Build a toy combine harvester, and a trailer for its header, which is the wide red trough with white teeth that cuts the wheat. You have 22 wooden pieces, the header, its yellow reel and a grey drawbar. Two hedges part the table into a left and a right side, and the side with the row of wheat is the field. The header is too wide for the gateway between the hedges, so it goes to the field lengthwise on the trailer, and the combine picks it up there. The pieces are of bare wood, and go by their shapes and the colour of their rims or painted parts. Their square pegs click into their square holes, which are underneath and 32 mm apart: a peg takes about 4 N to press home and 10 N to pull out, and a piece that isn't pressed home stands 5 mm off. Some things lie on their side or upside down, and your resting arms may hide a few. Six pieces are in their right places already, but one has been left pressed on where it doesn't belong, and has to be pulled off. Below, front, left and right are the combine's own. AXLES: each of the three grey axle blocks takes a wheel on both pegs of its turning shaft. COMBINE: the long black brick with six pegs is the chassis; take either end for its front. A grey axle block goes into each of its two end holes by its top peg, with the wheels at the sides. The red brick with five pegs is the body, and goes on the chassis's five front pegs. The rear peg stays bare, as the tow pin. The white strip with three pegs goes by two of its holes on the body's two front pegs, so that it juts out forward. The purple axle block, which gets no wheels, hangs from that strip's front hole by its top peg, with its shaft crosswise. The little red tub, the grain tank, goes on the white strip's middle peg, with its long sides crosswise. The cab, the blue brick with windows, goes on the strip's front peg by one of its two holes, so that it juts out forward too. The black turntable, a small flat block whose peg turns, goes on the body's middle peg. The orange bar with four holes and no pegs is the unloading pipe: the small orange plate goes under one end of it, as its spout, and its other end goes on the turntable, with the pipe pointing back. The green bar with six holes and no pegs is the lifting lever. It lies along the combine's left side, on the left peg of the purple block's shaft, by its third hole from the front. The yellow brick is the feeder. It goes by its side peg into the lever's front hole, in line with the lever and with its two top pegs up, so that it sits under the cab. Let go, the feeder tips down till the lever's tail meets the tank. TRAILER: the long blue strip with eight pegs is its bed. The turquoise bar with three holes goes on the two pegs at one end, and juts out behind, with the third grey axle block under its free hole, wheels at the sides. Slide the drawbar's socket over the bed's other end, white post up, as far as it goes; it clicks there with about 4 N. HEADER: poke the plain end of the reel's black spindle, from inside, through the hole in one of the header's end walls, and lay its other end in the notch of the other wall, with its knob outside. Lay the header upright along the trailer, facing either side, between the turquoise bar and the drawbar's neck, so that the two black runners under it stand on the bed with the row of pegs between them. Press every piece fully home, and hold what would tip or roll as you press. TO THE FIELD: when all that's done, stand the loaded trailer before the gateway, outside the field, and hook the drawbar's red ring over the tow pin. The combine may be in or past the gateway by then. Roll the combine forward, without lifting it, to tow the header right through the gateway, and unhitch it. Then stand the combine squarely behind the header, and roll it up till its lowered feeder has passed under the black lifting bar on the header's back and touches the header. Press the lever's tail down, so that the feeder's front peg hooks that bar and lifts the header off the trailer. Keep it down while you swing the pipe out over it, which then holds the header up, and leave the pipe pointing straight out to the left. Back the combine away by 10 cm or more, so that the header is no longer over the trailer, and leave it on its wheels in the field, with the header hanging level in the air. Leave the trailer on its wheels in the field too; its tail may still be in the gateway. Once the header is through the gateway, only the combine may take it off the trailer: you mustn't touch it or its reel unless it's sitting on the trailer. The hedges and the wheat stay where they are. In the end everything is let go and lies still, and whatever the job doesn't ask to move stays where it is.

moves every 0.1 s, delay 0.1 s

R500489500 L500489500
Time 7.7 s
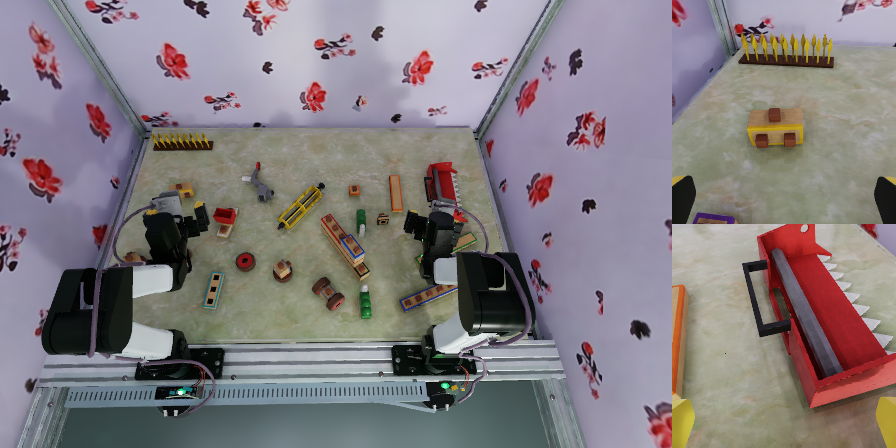C561 R572716379522548585597500475094 L398704377475532591597507524093

R500478500 L500478500
R504462501499500499500 L496463501499500501500
R508447505500500499500 L492448504500499501500
R523444503493500497500 L476449502492498503500
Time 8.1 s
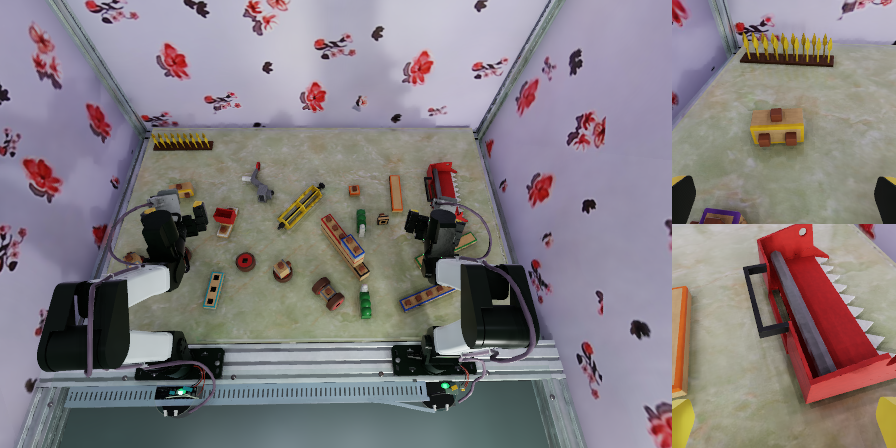C561 R572710378522549584597500475094 L398699376475533591597507524093

R538452495485500494500 L460460495483497505500
R541466484480499494500 L456475485478498505500
R533478476478496495500 L464487476476500504500
R524484471479494497500 L473492472476503502500
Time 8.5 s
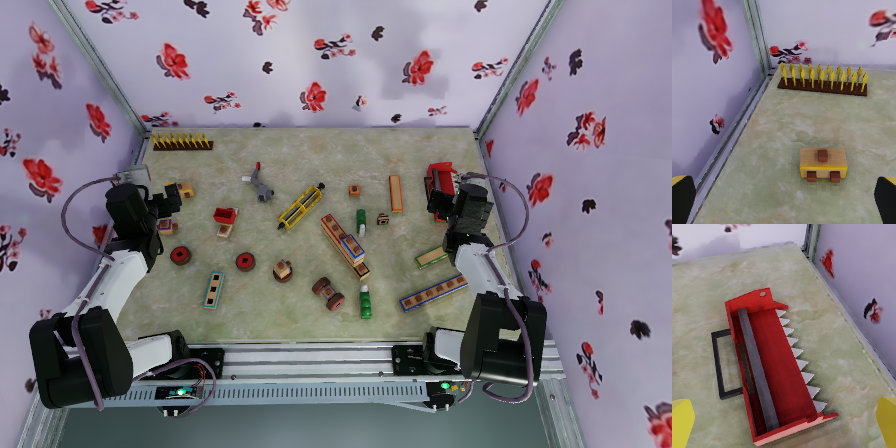C561 R585692380528553580595494471094 L384683377467540586594513530093

R520481469481494498500 L478488468478503500500
R518474467484494499500 L480482466481503499500
R516470466486494500500 L482479463483503499500
R512469463487494501500 L487478460485504498500
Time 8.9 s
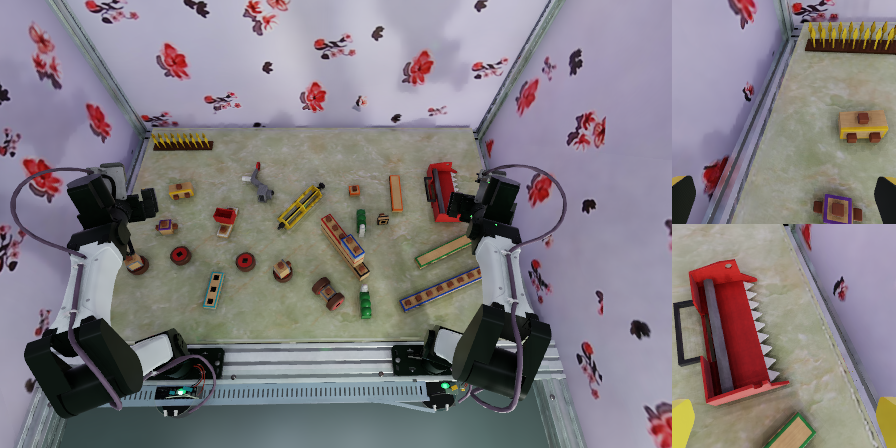C561 R594687372528566570596488473094 L374679368466557575594519529093

R509470460488494501500 L491478457486504496500
R505472458488494502500 L496478456487504495500
R500472456490494503500 L501477454488504494500
R496471455491494504500 L506478453489504494500
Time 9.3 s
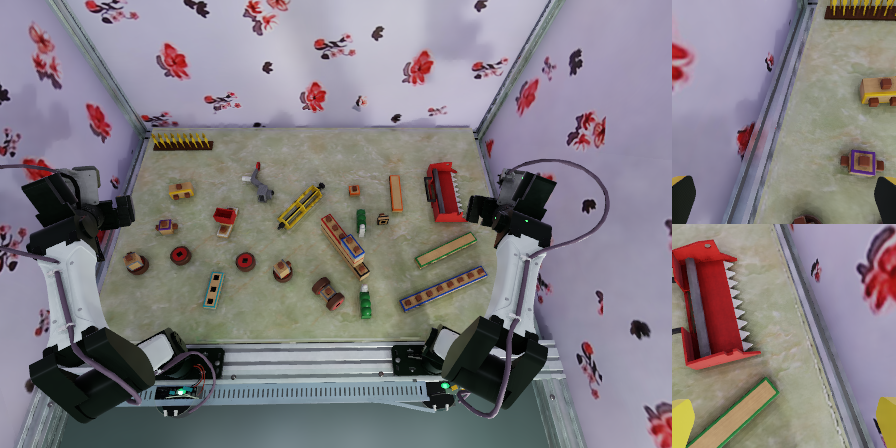C561 R600679362526573562596487475094 L367673357467567566594520528093

R493471454491494504500 L509479452489504493500
R488471454492494505500 L515479453490504492500
R484473453493494505500 L519479453491504492500
R481475453493494506500 L523480453492504491500
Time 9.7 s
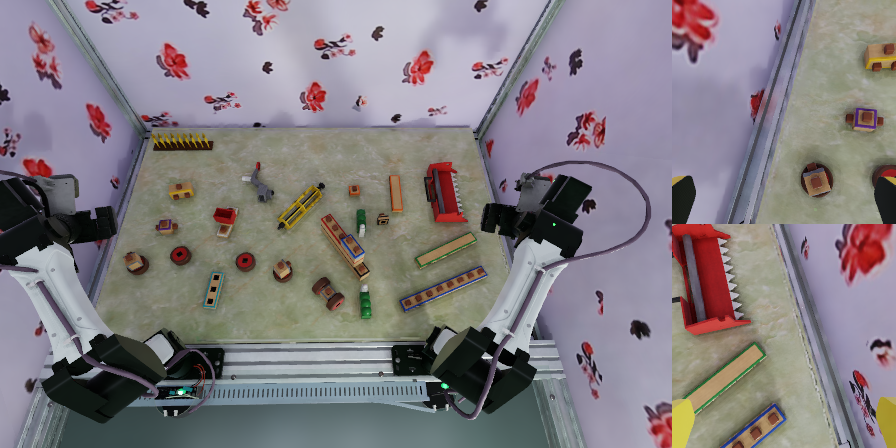C561 R602669348523579556597488477094 L367666342471576558595516527093

R476476453494494507500 L528481453494503490500
R472478457495494507500 L530483457495503490500
R470482461496494507500 L532487462496504490500
R471485466497494507500 L530489468497504491500
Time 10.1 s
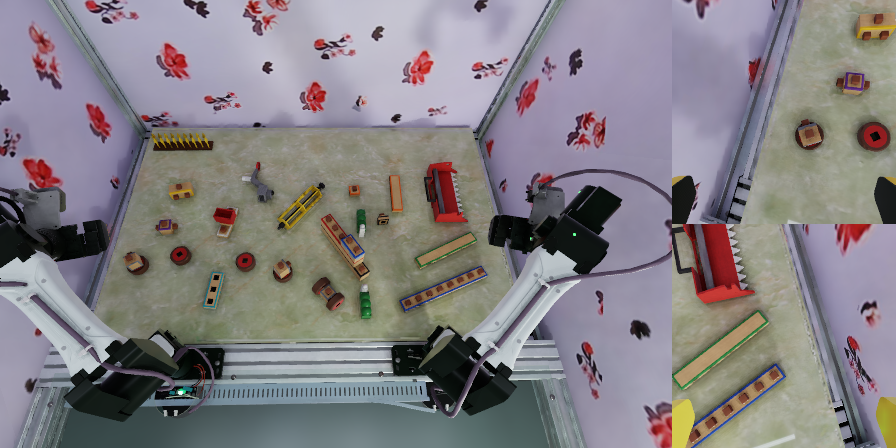C561 R600663338519583553597492478094 L370661331475581553596511527093

R477489477499495505500 L524492479498504493500
R478493481499495505500 L523494484499504494500
R478495484500495504500 L522495486500503495500
R480494483500496503500 L521495485500502496500
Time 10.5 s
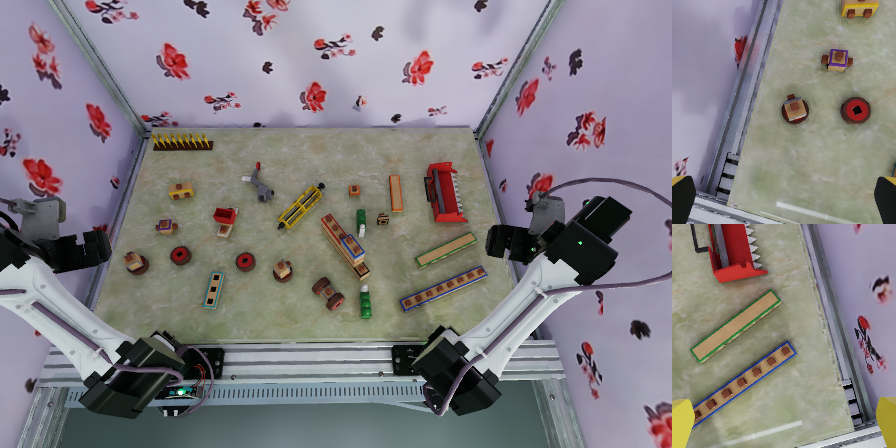C561 R596662331514585551598496480094 L374661325481584550596506526093

R481493485501497503500 L519494487501502497500
R482493487501497503500 L518494488501502497500
R483493488501497503500 L517495490501502496500
R483493488501497502500 L516495490501502496500
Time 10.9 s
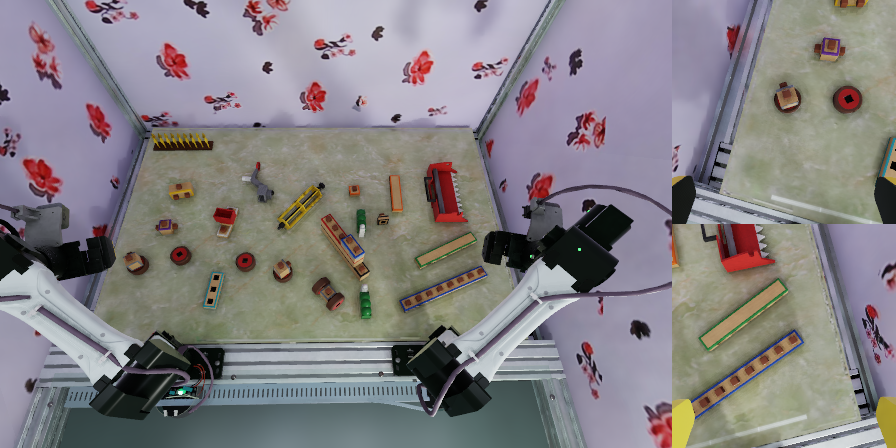C561 R593662328512586550598498481094 L377661321483585549596504526093

R483493488501497502500 L516494490502502496500
R485492490502497501500 L515494492502502497500
R487493493502498501500 L514493495502502498500
R489493495502498501500 L513493497502502499500
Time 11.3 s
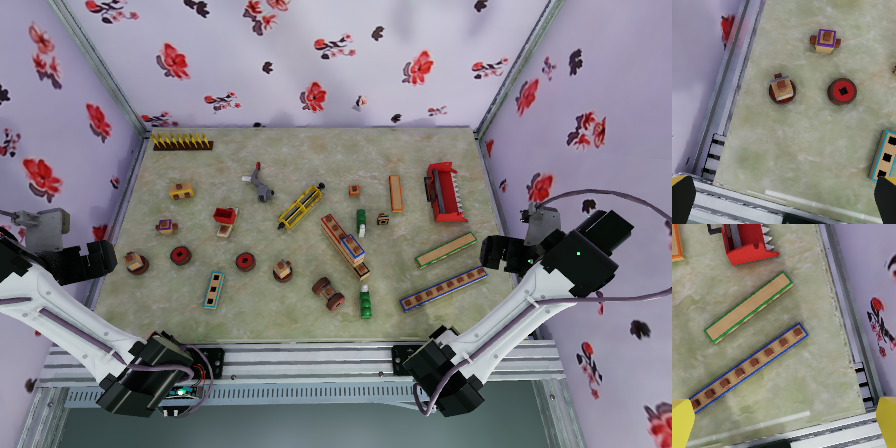C561 R591662325511586549598499481094 L379661319485586549596501527093

R489493496502498501500 L511493498502502499500
R489493496502498501500 L510493498502502499500
R490493497502498501500 L510493498502502499500
R490493497502498501500 L510493498502502500500
R490493497502498501500 L510493499502502500500
R490493497502498501500 L510493499502502500500
R490493497502498501500 L509493498
R491494497 L509493498
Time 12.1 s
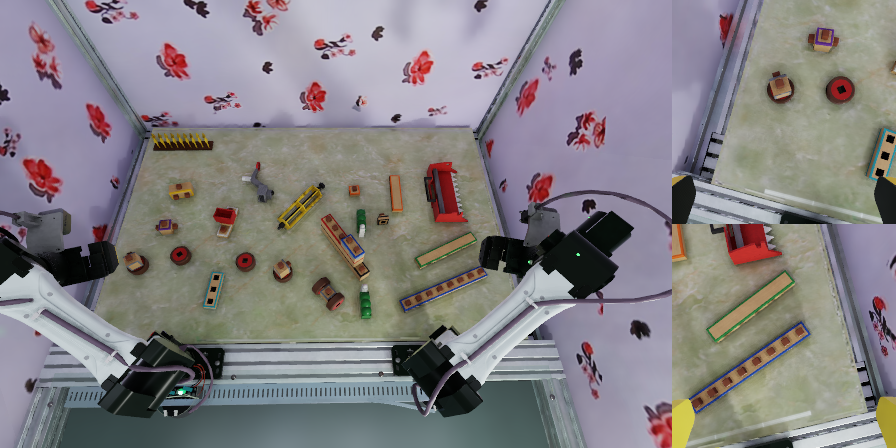C561 R590662325510586550598500481094 L379661319486586549596501527093

R494496497 L509493498
R497498498 L509493498
L509493498
L509493498
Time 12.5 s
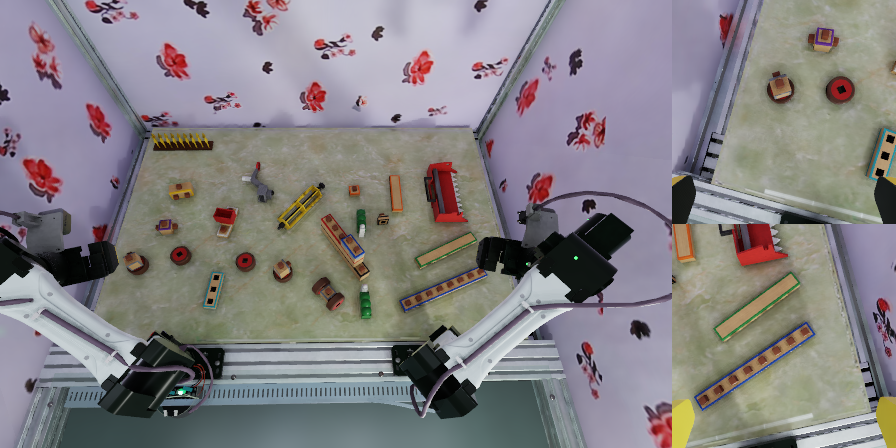C561 R589660324509586551598500482094 L379661319486586549596501527093

L509493498
L509493498
L508494499
L506496500
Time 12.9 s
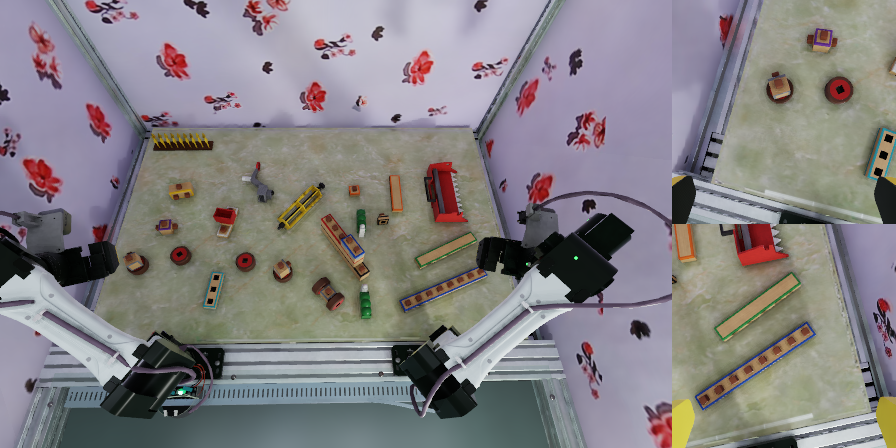C561 R589660324509585551598500483094 L381660318485586550596501526093

L504499500
L502500501
hold
hold
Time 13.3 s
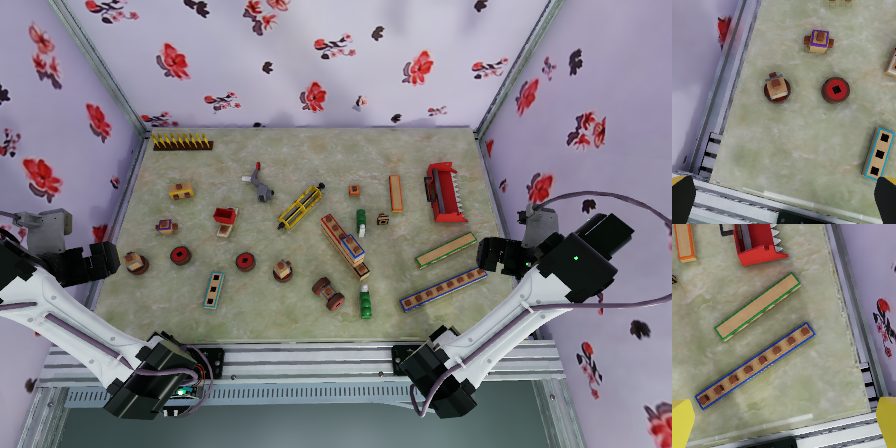C561 R589660324509585551598500483094 L381659318486586550597501526093

L496499508500498496500
L491499515498495492500
L489509524495491487484
L488524530491487482484
L489524521492488486492
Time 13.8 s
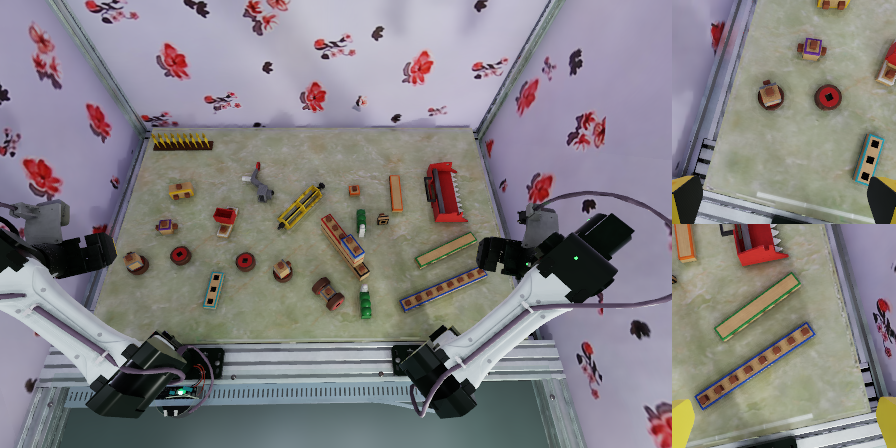C561 R589660324509585551598500483094 L381659323492587549596494527082

L490526521491485490500
L493530522490484491500
L495532521489486492500
L494539522487485491500
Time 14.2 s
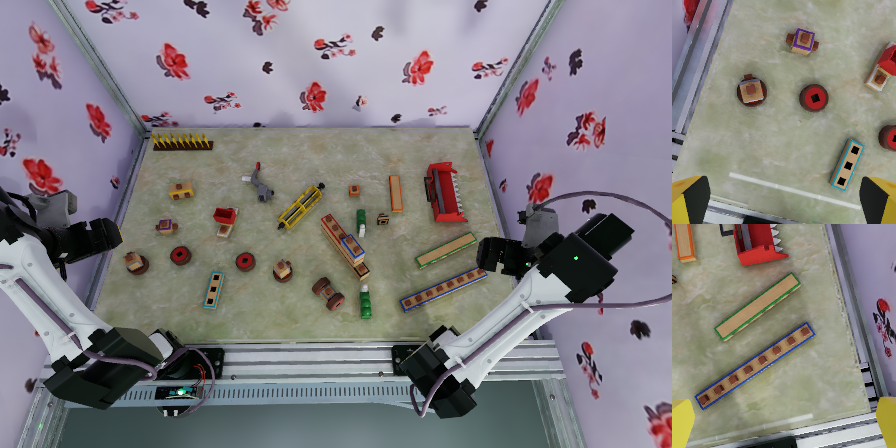C561 R589660324509585551598500483094 L381665330500591541592484535078

L495541522487483493500
L498540522487484494500
L501543522486484495500
L503544521486483497500
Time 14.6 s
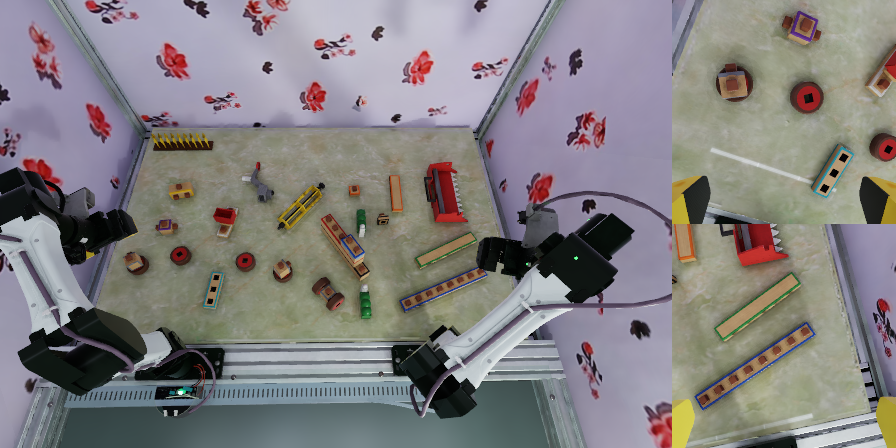C561 R589660324509585551598500483094 L383675338506595530587480545078

L505545520486483498500
L507547518486483500500
L508547517486483501500
L509548515486483502500
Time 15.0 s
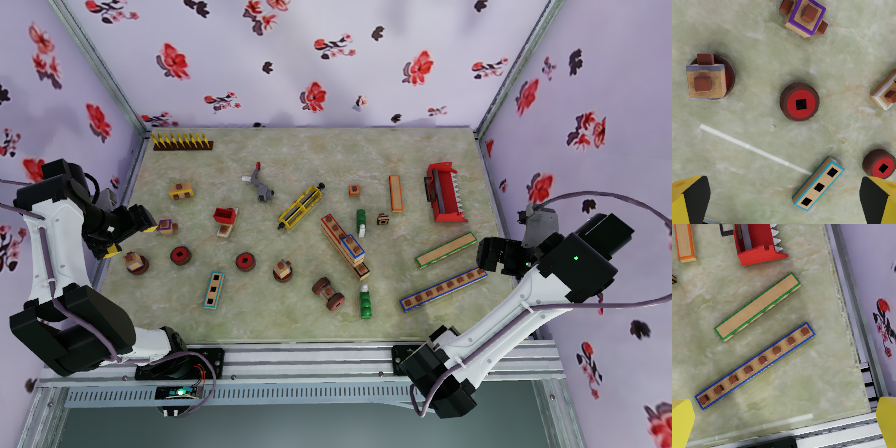C561 R589660324509585551598500483094 L388686344508598519581482556078

L510548513487484504500
L509547509488484505500
L508543507489486506500
L504537505491487506500
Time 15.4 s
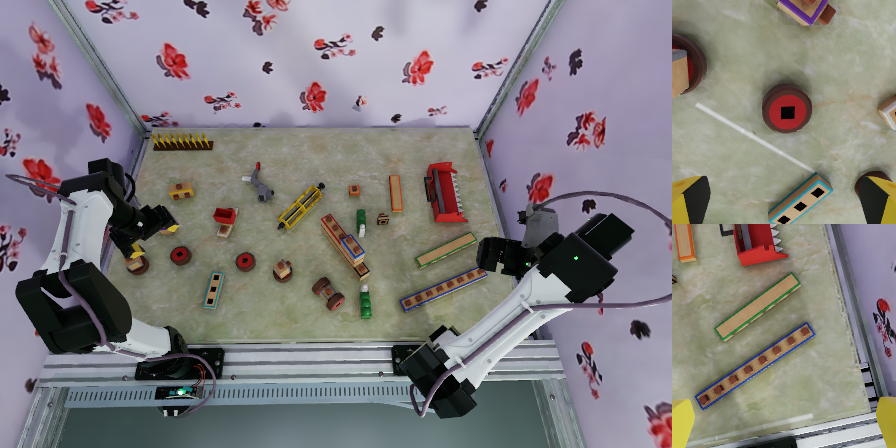C561 R589660324509585551598500483094 L394698349508599509575488565078

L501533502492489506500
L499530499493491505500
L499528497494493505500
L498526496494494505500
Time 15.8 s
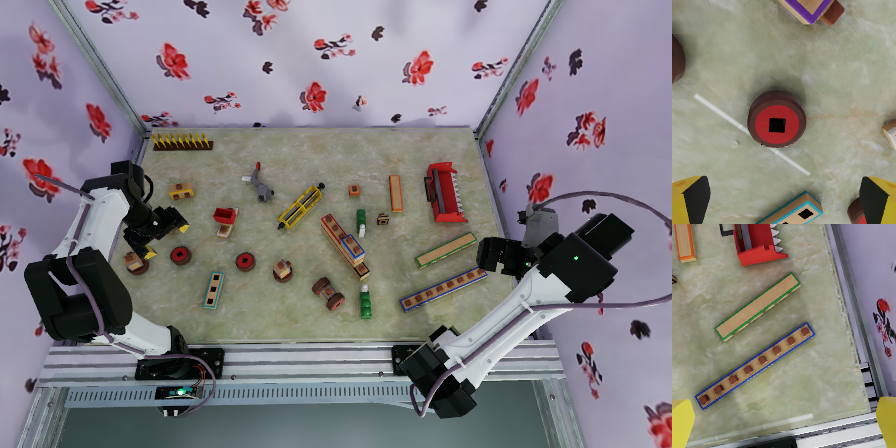C561 R589660324509585551598500483094 L397704352505600506570492571078

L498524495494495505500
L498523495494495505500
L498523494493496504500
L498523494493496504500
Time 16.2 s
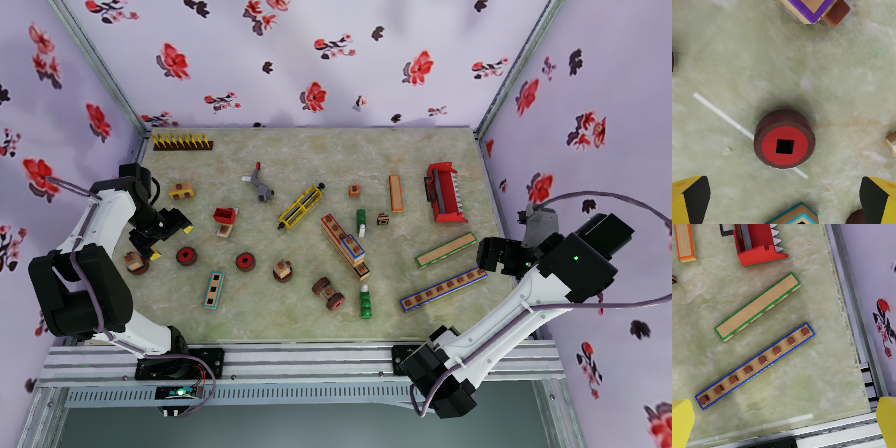C561 R589660324509585551598500483094 L398708353504600505568494573078

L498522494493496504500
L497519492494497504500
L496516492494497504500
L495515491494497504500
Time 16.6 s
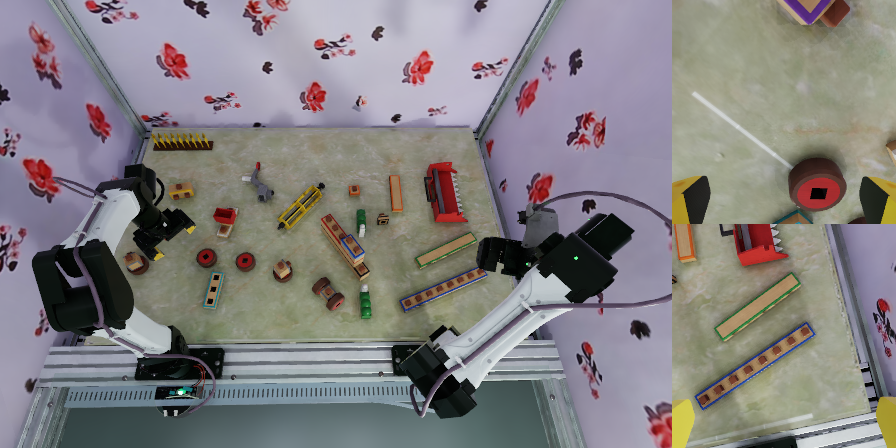C561 R589660324509585551598500483094 L399710353504600504568494573078

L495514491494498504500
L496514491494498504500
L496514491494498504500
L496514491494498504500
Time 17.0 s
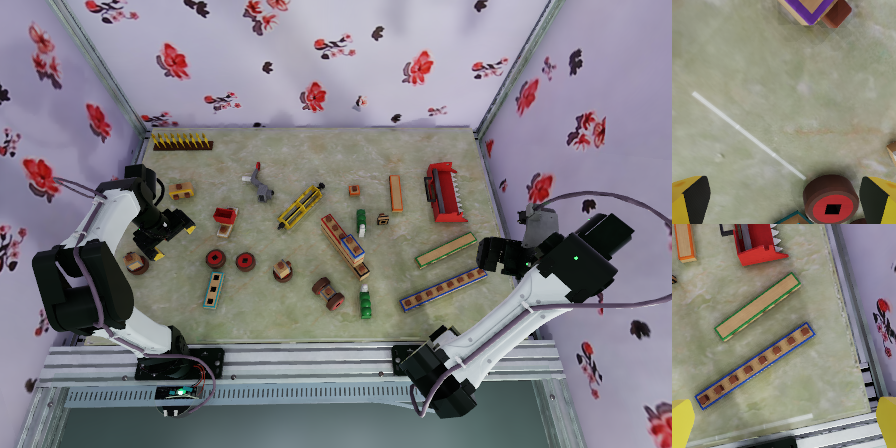C561 R589660324509585551598500483094 L399710353503600504567494574078

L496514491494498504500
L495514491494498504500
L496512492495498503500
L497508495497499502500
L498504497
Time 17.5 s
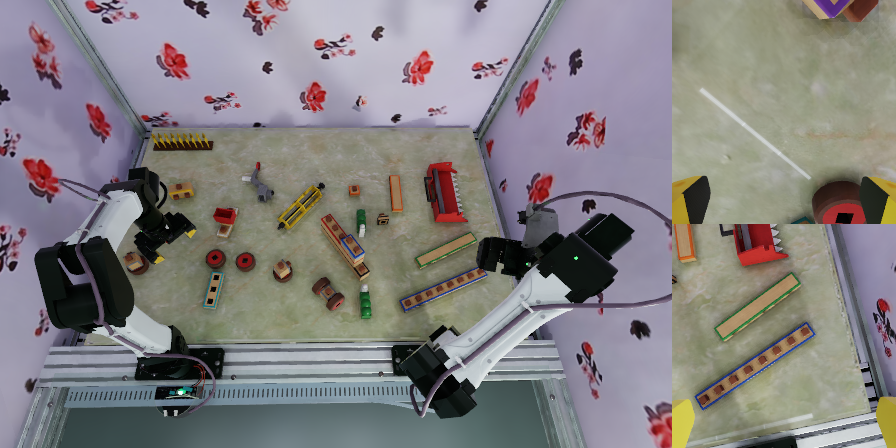C561 R589660324509585551598500483094 L398712352502600501567498575078

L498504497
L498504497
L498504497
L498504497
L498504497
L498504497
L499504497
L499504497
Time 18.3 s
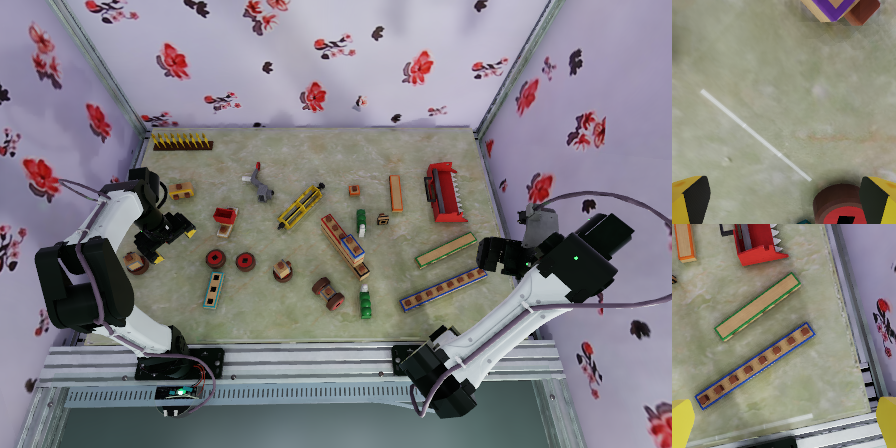C561 R589660324509585551598500483094 L398713352501600501567499575078

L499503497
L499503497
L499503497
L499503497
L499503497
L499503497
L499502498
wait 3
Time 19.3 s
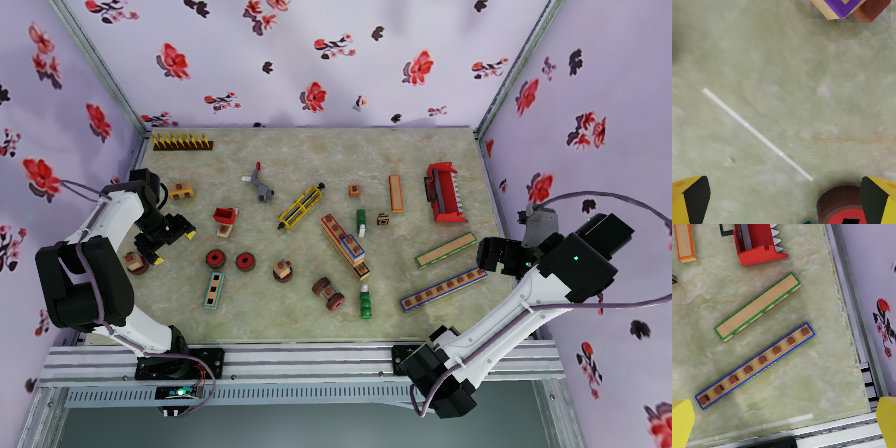C561 R589660324509585551598500483094 L398713351500600500566500575078

hold
L513491499499501500500
L526481499499502500500
L539481497499504500500
L541481496501504500500
L536483495502502500500
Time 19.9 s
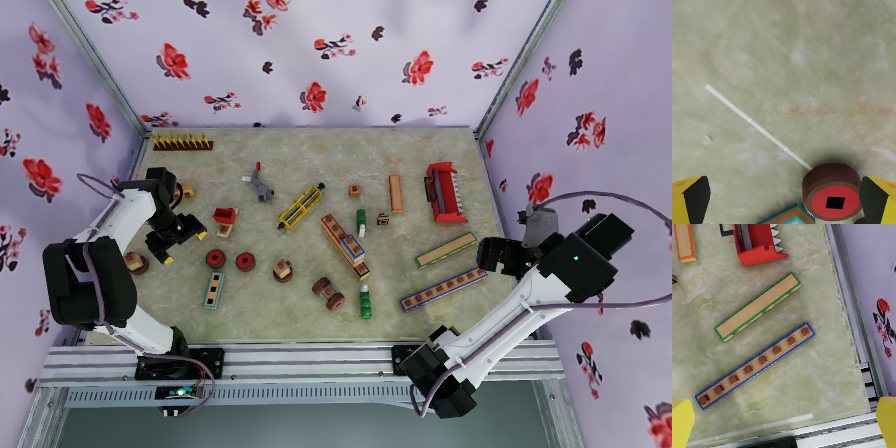C561 R589660324509585551598500483094 L408713351500600497571502570078

L529483495502500500500
L516485495
L512490495501499499500
L510493495
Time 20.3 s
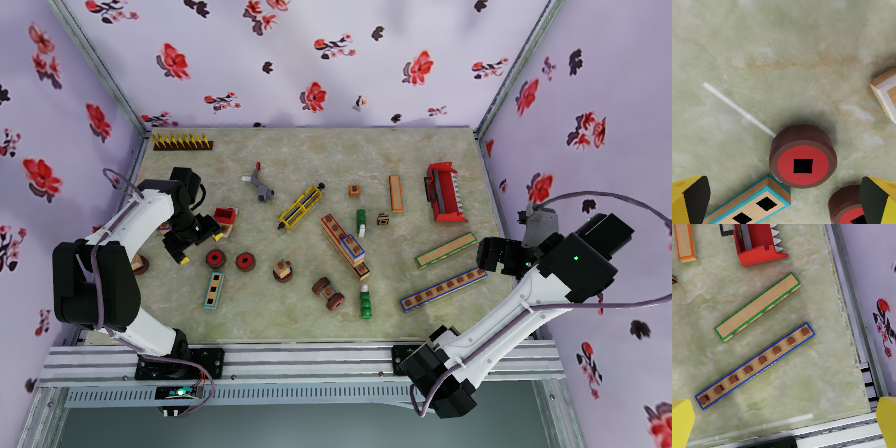C561 R589660324509585551598500483094 L416712350500600497572502569078

L512495495
L512497494502501499500
L510498496
L509497498503500499500
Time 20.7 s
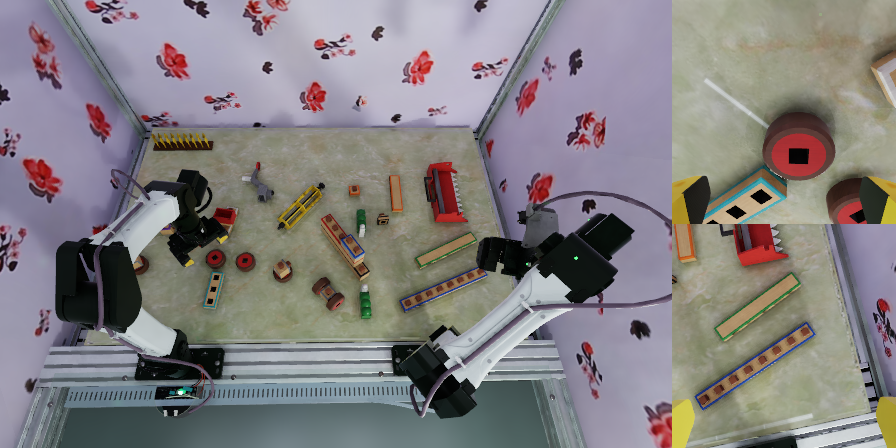C561 R589660324509585551598500483094 L418713348500600495573504569078

L509496501504500499500
L509496501504501499500
L508496501504501499500
L505495501504500499500
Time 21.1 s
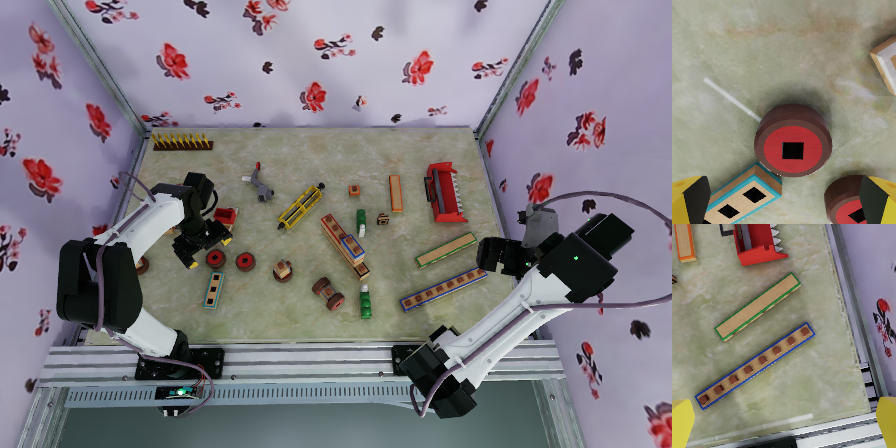C561 R589660324509585551598500483094 L421714348499600495573504568078

L503494501504500499500
L502493501504500499500
L502492501503500499500
L502492502503500499500
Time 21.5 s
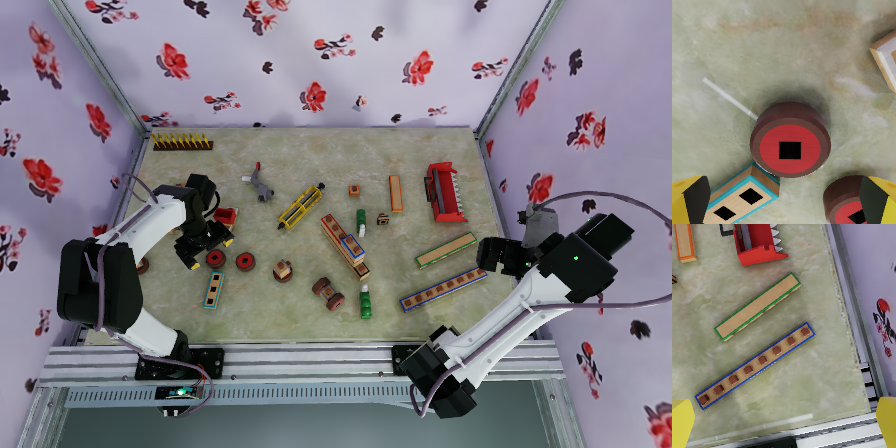C561 R589660324509585551598500483094 L421715348499600496573503568078

L502492502504500499500
L502492502504500499500
L502492502503500499500
L502492501503501499500
L502492501503501499500
L502492501503501499500
L502492501503501499500
L502492501503501499500
L501500501503500499500
L500510501
L500518501
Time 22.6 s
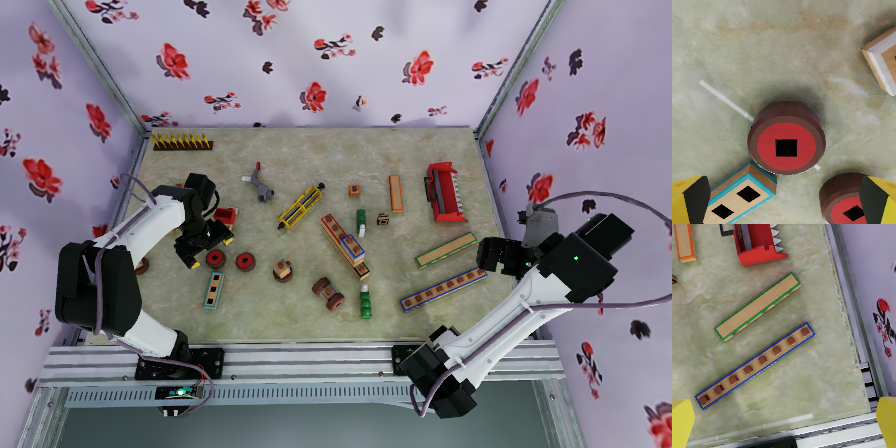C561 R589660324509585551598500483094 L422714348500600498573502568078

L500521502
L500519505
L500516505
L500516504
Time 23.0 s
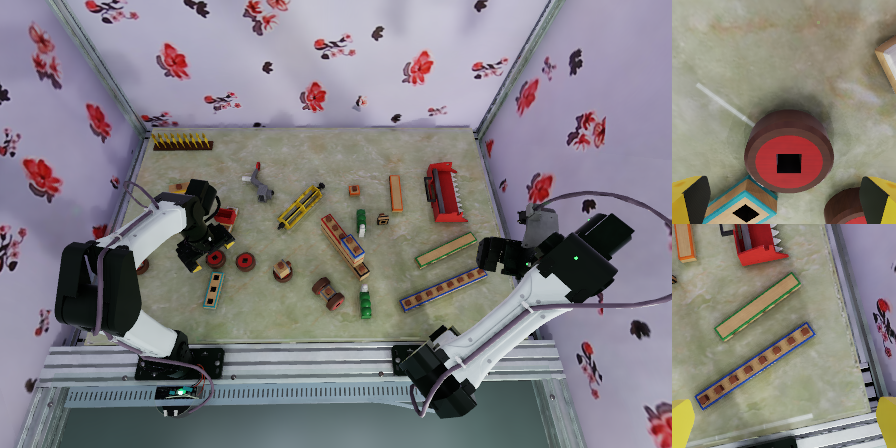C561 R589660324509585551598500483094 L422719348500600500573500568078

L500516502
L500517500
L500517500
L500516500
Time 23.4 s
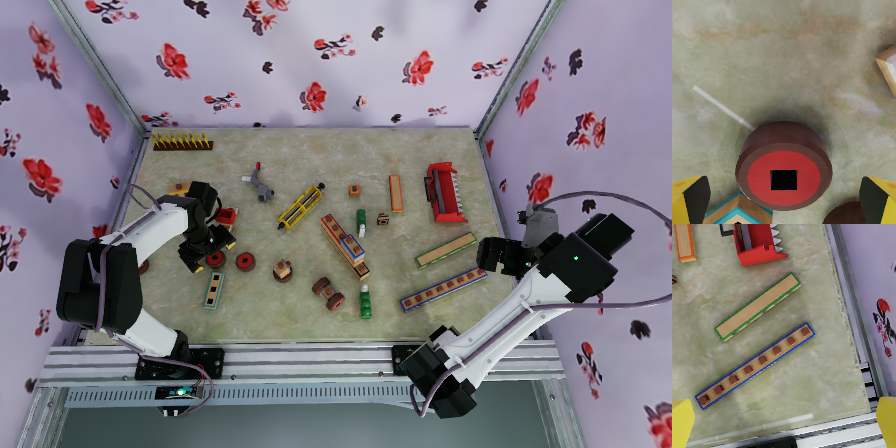C561 R589660324509585551598500483094 L422721348500600501573499568078

L500516500
L500514500
L500511499
L499509499
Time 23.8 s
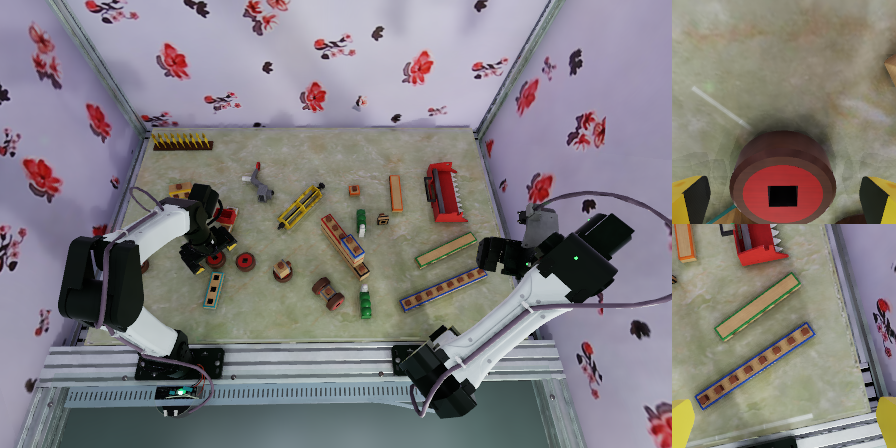C561 R589660324509585551598500483094 L422723349500600501573499568078

L499509499
L499509498
L499509498497500499500
L499509498497500499500
L500508498497500499500
L500508497497500499500
L500508497497500499500
L500508497497500500500
L500508498497500499500
L500508498497500499500
L499511497496500499500
L500514496495500499500
L500515496494500499500
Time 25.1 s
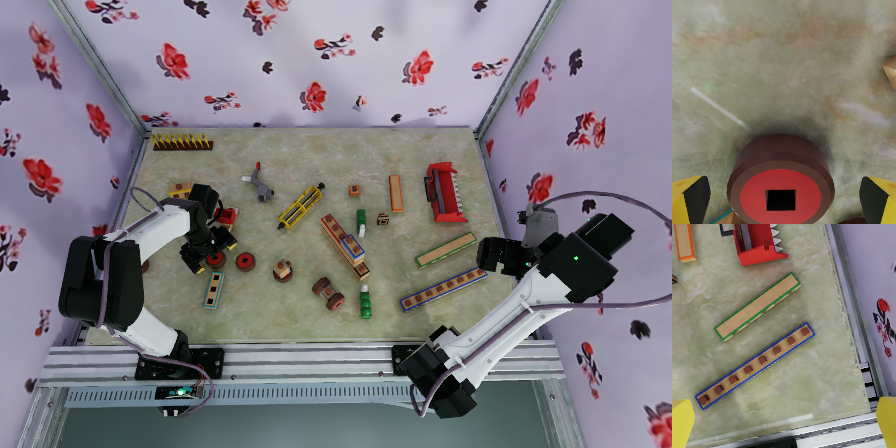C561 R589660324509585551598500483094 L422724349500600501573499568078

L500514496494500499500
L500511497496501499500
L501504499498500499500
L501499500500500499500
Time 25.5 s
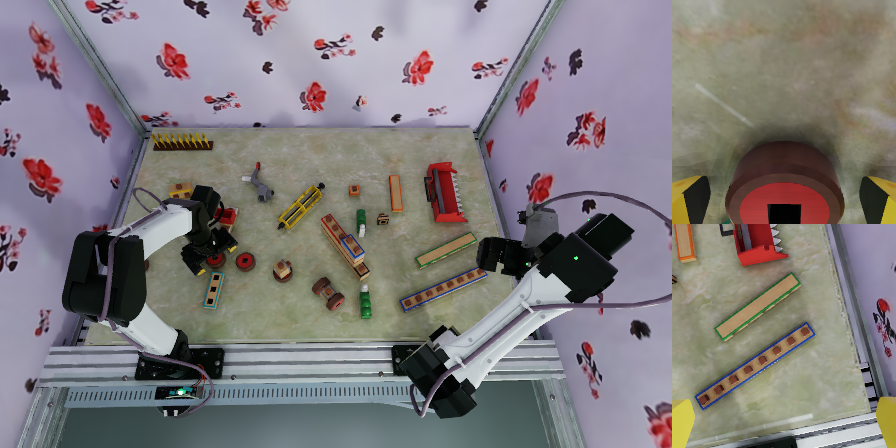C561 R589660324509585551598500483094 L422726348500600498573501568078

hold
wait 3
L500500500500500499460
L501500500500501499460
L501500500500500499460
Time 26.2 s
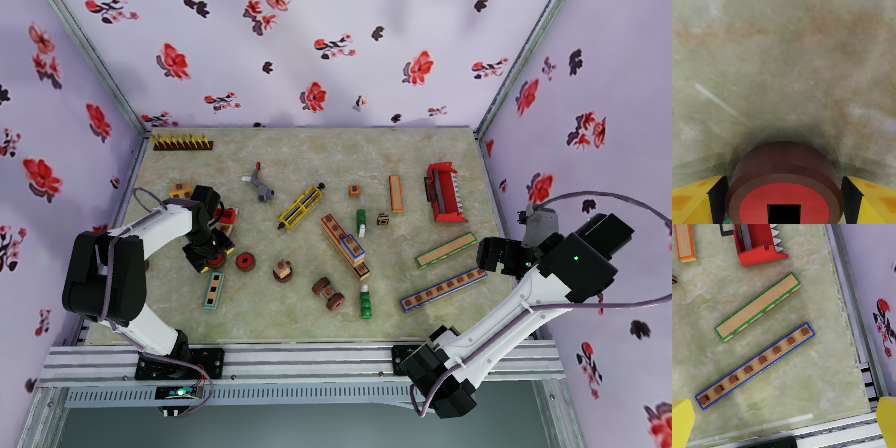C561 R589660324509585551598500483094 L422726348500600499573501568055

L501500500500500499460
L501500500500500499460
L501500500500500499460
hold
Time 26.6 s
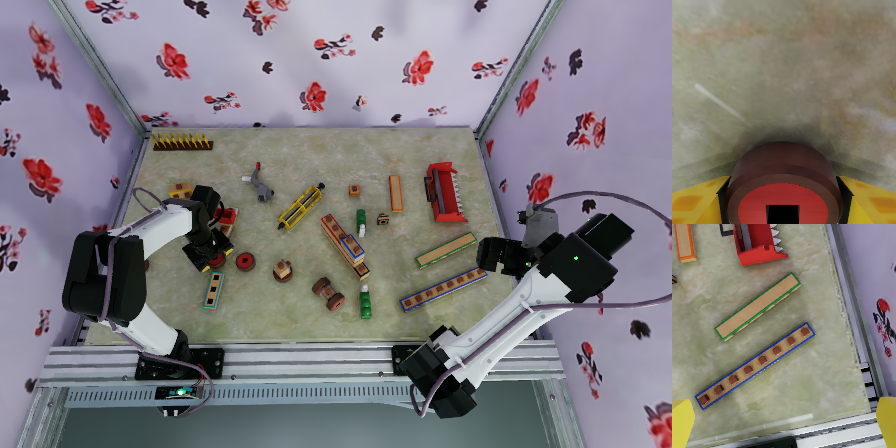C561 R589660324509585551598500483094 L422726348500600499573501568051

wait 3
L500493500
L500485500
L491472502500501500490
L483460505500502500490
L471460508500504500490
L464466505499506501490
